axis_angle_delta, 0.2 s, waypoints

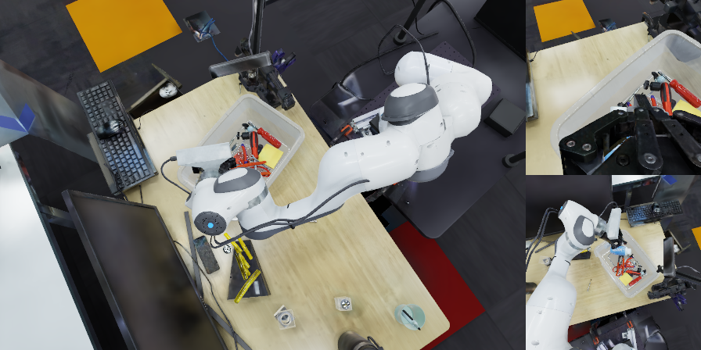R 604 -279 262, -38 -61 -70, -85 52 1, 0. Camera 719 84 1252, -18 -22 -96, -77 64 0

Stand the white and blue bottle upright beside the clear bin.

position: 0.1 0.0 -0.8; rotation: 0.67 -0.72 0.15 9.6; gripper: 0.0
